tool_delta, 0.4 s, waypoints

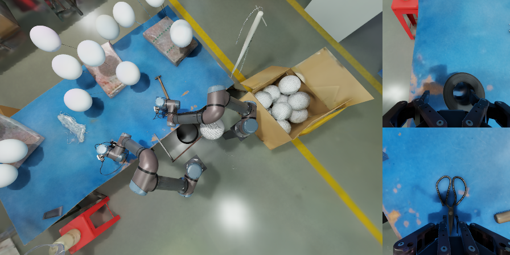R -286 1429 349, 1 100 0, -18 0 98, 20. L -763 1367 -66, -23 96 -15, -54 0 84, 88. Camera 1486, -4 99 13, 100 4 0

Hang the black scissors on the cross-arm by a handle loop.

R505504551500500501516 L500500500500500500499
